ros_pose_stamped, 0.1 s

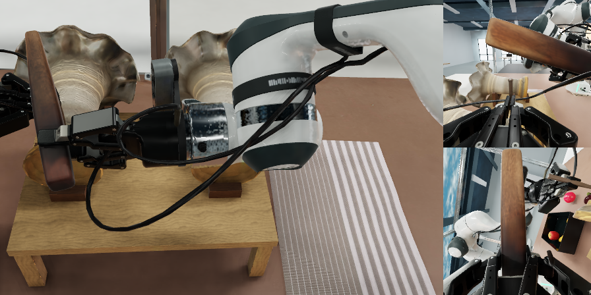R 387 128 372, -8 100 -1, 30 2 -95, 41. L 526 162 308, 3 -100 -9, -100 -3 0, 6. Camera -13 -26 812, 67 -11 -74, -7 -99 9
right_pose: {position: {x: 0.3873, y: 0.1275, z: 0.3720}, orientation: {x: -0.697, y: -0.136, z: -0.076, w: 0.699}}
right_gripper: {position: 0.0415}
left_pose: {position: {x: 0.5263, y: 0.1618, z: 0.3080}, orientation: {x: 0.532, y: -0.514, z: 0.483, w: 0.469}}
left_gripper: {position: 0.0063}

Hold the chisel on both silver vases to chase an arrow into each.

right_pose: {position: {x: 0.3886, y: 0.1276, z: 0.3643}, orientation: {x: -0.696, y: -0.135, z: -0.074, w: 0.701}}
right_gripper: {position: 0.0017}
left_pose: {position: {x: 0.5241, y: 0.1654, z: 0.3044}, orientation: {x: 0.531, y: -0.518, z: 0.479, w: 0.468}}
left_gripper: {position: 0.0000}
